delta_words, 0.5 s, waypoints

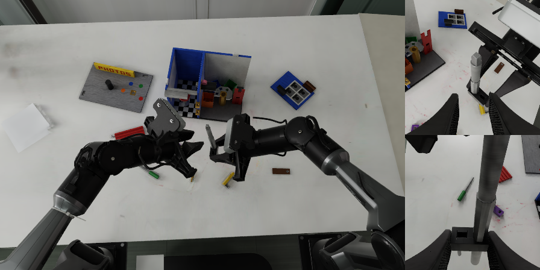R 43 766 242, -76 65 5, 14 9 99, 34. L -16 684 239, 69 63 36, 59 -19 -79, 28. Camera 957, 1 94 35, 100 -1 0

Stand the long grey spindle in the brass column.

R tipaway 0 close 34 L right 38 down 36 away 16 tipnear 1 open 1
